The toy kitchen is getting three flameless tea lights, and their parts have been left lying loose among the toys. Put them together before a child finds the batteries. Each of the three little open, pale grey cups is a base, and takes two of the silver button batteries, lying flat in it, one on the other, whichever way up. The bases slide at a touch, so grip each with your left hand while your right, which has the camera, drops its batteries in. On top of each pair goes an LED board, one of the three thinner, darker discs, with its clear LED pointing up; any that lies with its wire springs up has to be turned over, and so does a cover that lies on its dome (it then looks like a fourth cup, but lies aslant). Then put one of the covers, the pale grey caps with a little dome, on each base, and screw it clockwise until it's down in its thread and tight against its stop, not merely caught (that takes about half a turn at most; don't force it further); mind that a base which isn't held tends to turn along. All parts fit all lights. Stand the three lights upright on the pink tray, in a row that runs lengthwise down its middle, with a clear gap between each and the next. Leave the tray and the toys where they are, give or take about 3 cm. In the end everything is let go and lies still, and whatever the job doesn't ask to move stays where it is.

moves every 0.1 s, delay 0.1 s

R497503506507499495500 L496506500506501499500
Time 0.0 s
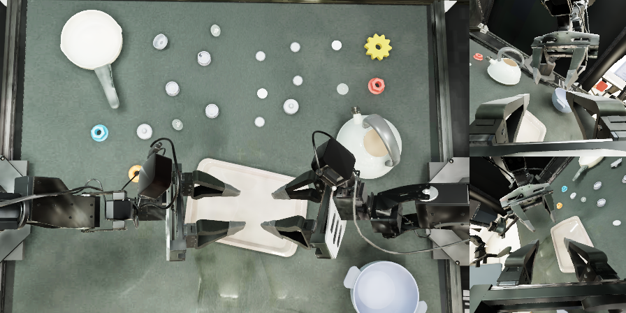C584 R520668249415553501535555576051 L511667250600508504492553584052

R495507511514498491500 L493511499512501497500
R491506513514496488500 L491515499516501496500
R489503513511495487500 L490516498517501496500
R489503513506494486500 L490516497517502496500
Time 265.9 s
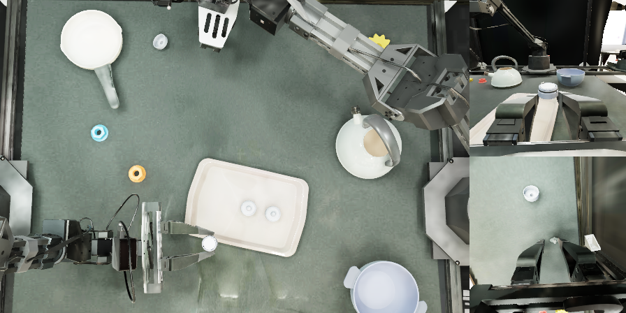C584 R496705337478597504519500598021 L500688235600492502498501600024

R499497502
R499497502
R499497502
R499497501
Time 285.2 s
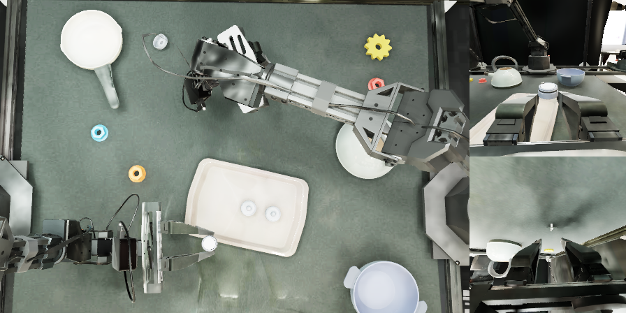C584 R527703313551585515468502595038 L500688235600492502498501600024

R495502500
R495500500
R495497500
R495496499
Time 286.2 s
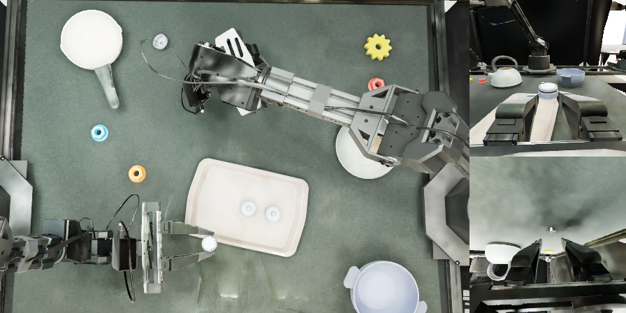C584 R526705313551585517467501594038 L500688235600492502498501600024

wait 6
R499502500
R500504500
R500506499
R500508499
R501511499
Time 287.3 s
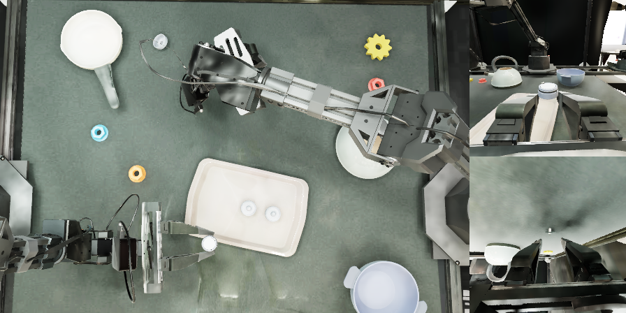C584 R525705314549585518467500594038 L500688235600492502498501600024

R502512498
R503515497
R504516497
R504515497
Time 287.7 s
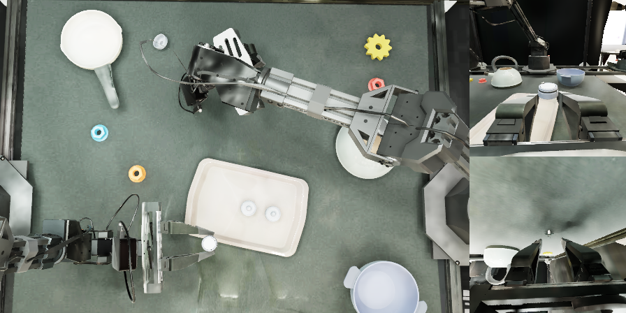C584 R524706314548586518467499594038 L500688235600492502498501600024

R504516497498499497500
R504517497498499497500
R504516497
R504516497
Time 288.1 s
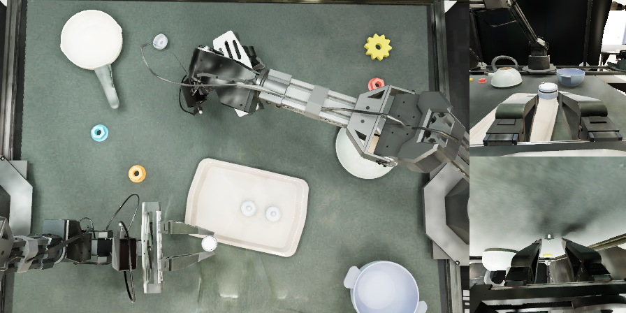C584 R524709314549586518466499594038 L500688235600492502498501600024

R504516497
R504516497
R504513497
R500500500500500500500
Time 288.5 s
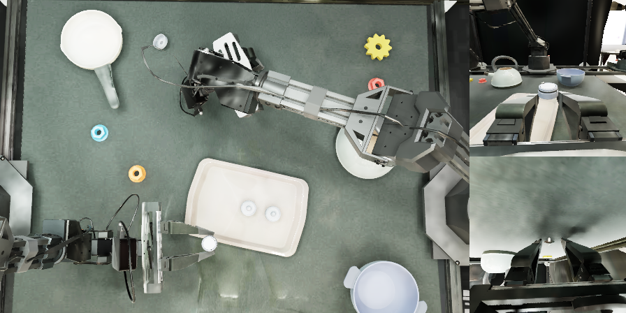C584 R524711314548586518466499594038 L500688235600492502498501600024

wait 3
R501501499500500500474
R501501499500500500474
R501501499500500500484
R501501500500500499492
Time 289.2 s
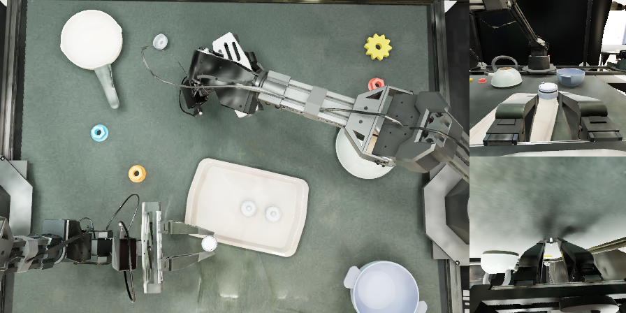C584 R524711314548586519466499594021 L500688235600492502498501600024

R501502499500500499492
R501501500499500499492
R500487500497499507490
R500472499494497514490
R499472501492496520490
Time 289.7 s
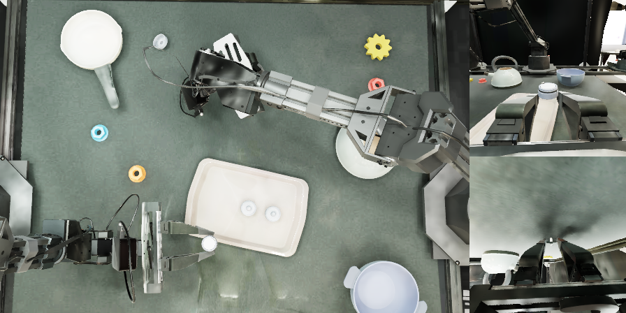C584 R524709313545588517465500594021 L500688235600492502498501600024

R500479504492497522490
R501491504491497522490
R501495503491497523490
R499495502490497523490
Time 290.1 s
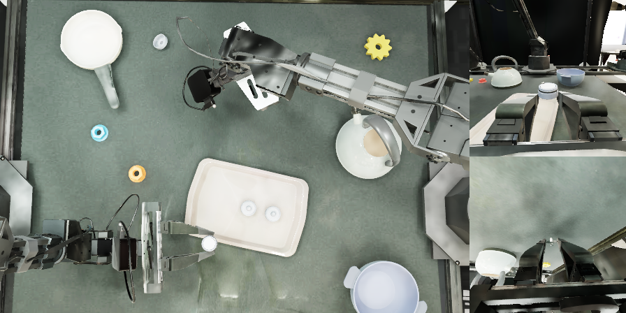C584 R524704313521597510460500592021 L500688235600492502498501600024

R499495502490497523490
R500495502490498522490
R500496502490498522490
R500496502490498522490
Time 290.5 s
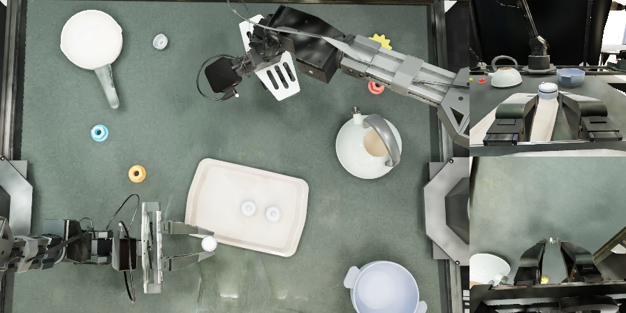C584 R524703313498600499456500590021 L500688235600492502498501600024

R499496502489498522490
R499495502489498522490
R499496501488499522490
R499496501487499522490
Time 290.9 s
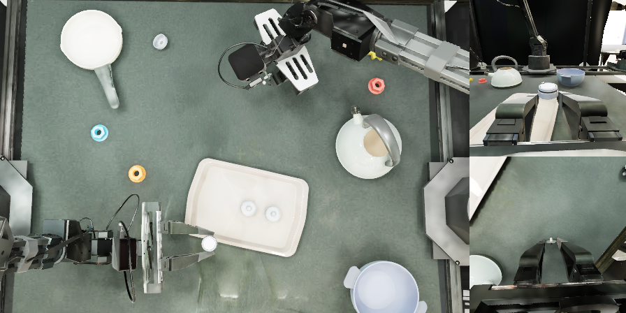C584 R524702313470594484450499586021 L500688235600492502498501600024

R499496501487499521490
R499496502487499521490
R499498501486499520490
R500500500485498520490
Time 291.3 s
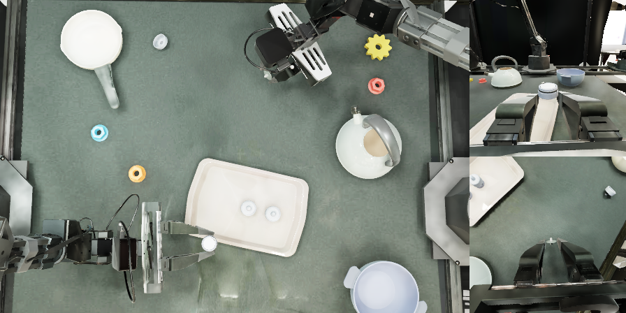C584 R524700313449581471446497584021 L500688235600492502498501600024

R500503499484498520490
R501509499484498519490
R501513500485498517490
R502514500488499512490
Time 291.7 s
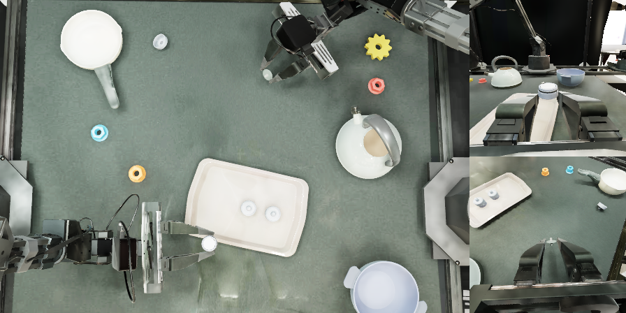C584 R523701312434561457443496582021 L500688235600492502498501600024

R500512501492500507490
R499510502495501504490
R499510502497501502490
R499510503
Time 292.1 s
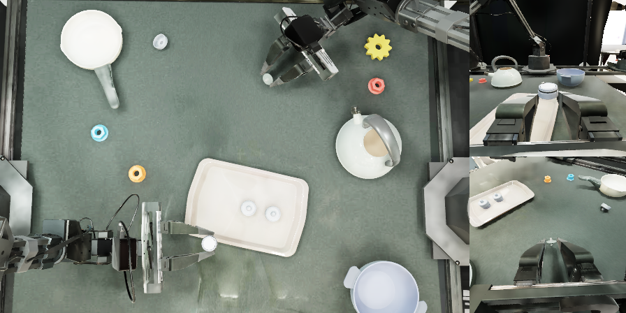C584 R524705312431553451442498581021 L500688235600492502498501600024

R500511504
R500511504498501502490
R500508504
R500504505
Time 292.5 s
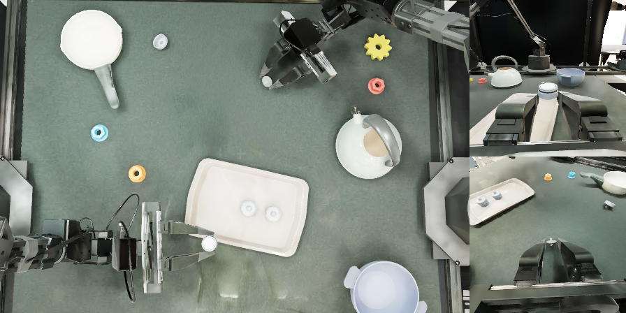C584 R524708311430552450442499581021 L500688235600492502498501600024

R500502504
R499502504
R499502504
R500502505
R500501504
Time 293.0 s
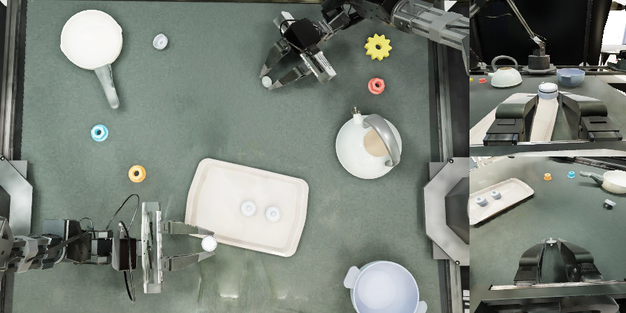C584 R524708311430551450442499581021 L500688235600492502498501600024

R500500502
hold
hold
hold
R500500500500500500519
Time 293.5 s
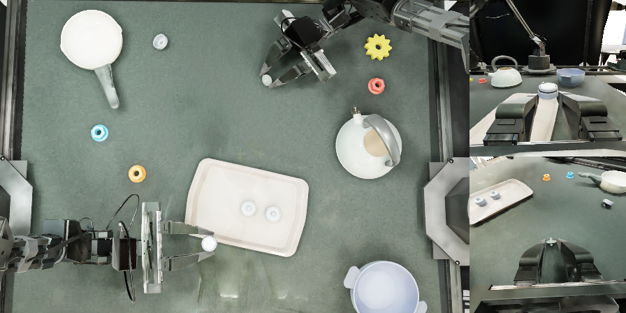C584 R524708312429550451442499582021 L500688235600492502498501600024

R500500500500500500519
R500500500500500500513
hold
hold
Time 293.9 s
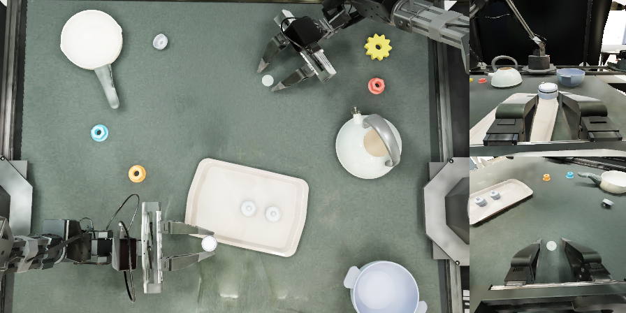C584 R524708312429550451442499582038 L500688235600492502498501600024

hold
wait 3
R503483503
R506466505
R505469506505499494500
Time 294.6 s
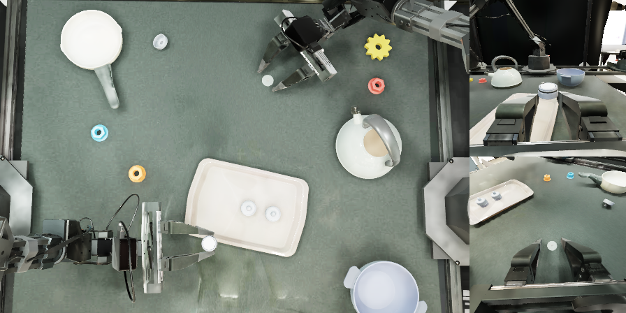C584 R524707312430550450442500582038 L500688235600492502498501600024

R502479505511498489500
R499491502514496485495
R496494499515495484495
R494494497515494484493
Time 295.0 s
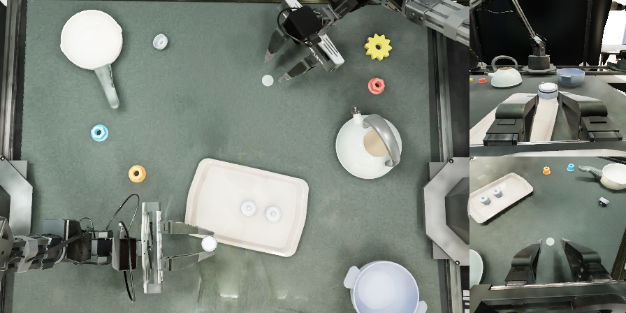C584 R526702315438564454441501581036 L500688235600492502498501600024

R495494498515495484500
R496494500515495484495
R495493501516495484500
R495493501517495485495
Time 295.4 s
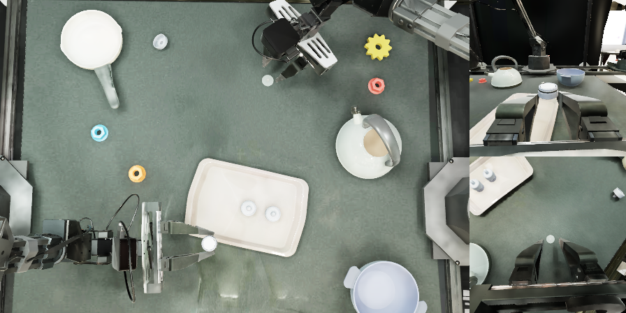C584 R526702314456582462437502578029 L500688235600492502498501600024

R494493501517495485500
R494493501517495486494
R494493502517496486500
R495494501517495486495
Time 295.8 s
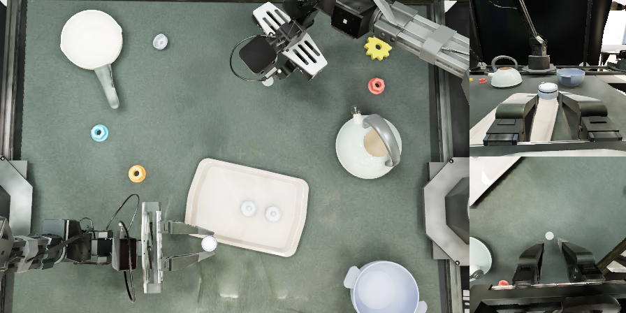C584 R525702315475594476434502575023 L500688235600492502498501600024

R495494501516495485500
R496496501516495485495
R496499500516495485500
R498505499511496491500
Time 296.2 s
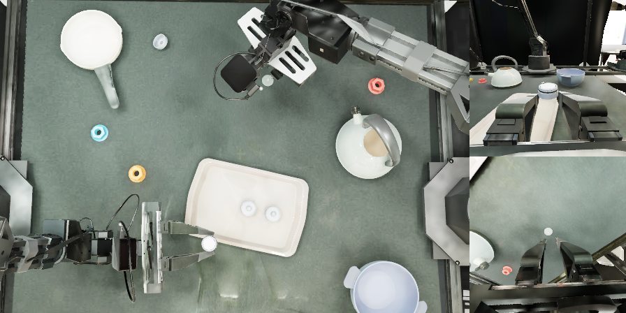C584 R525701315494600493430501572018 L500688235600492502498501600024

R498508498506498496500
R500509499503499499500
R502510498
R502511496
